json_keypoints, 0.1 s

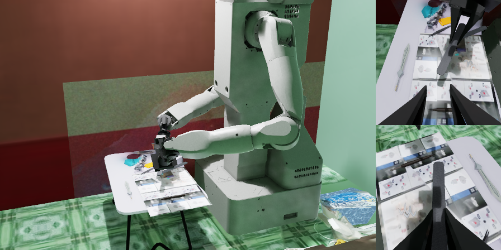R 429 -1 88, 27 65 -71, 92 -40 -2, 18. L 473 134 136, 1 -71 -71, -100 -1 0, 36. Camera 894 1714 926, -31 -89 -34, -94 33 0
{"right": {"points": [396.5, -79.4, 173.4, 411.0, 6.2, 88.4, 446.0, -8.8, 87.7]}, "left": {"points": [472.2, 219.0, 221.1, 444.8, 134.1, 136.1, 501.1, 134.7, 135.9]}}

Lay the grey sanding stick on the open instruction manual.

{"right": {"points": [426.2, -64.9, 182.6, 433.8, 21.5, 98.1, 464.4, 12.9, 98.1]}, "left": {"points": [472.4, 219.0, 221.3, 444.5, 134.3, 136.0, 501.7, 134.9, 135.9]}}
